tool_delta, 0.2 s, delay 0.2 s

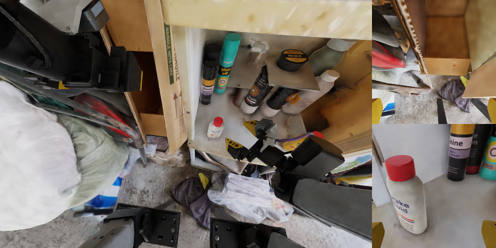R 156 374 170, -61 19 77, 78 -1 62, 85. L -158 152 182, 6 89 46, 99 -1 -11, 93. Camera 454, -5 87 49, 100 6 0

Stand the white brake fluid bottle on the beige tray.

R481471503513502502501 L500500500
